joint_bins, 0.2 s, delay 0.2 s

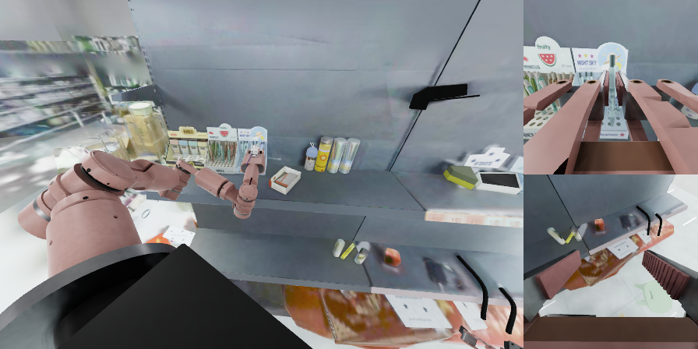R joints -102 85 115 -97 32 45 -16, 566 -443 -216, 72 3 -69, 1 -100 -3, 81. L joints -123 -59 166 -106 40 114 -106, 640 469 156, 85 53 -5, 53 -85 1, 9. Torso joints 379. Base. Head 34 34. Camera 48 29 529, 67 47 -58, 57 -82 0

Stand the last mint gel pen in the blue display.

128 128 128 128 128 128 128 255 132 127 124 129 131 126 129 18 128 128 128 128 128 128
